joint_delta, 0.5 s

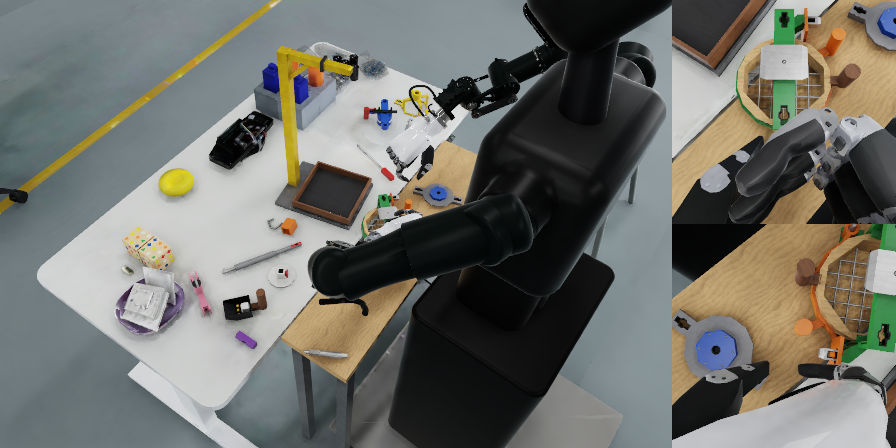R joints 49 -34 9 78 -120 2 20, 335 -116 83, -33 21 -92, 55 84 0, 22, tips -15 122 191, -16 172 200, -26 128 150, -48 134 143, -69 139 137. L joints -54 33 16 -81 -146 41 23, 261 62 87, 37 -33 -87, -66 -75 0, 32, tips 57 129 192, 60 183 201, 60 135 146, 80 139 136, 101 145 128. Camera -145 775 1143, 40 -48 -78, -77 -64 0

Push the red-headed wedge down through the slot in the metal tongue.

R480454510537510504448505t500501500i500499500 L500500500500500500500505
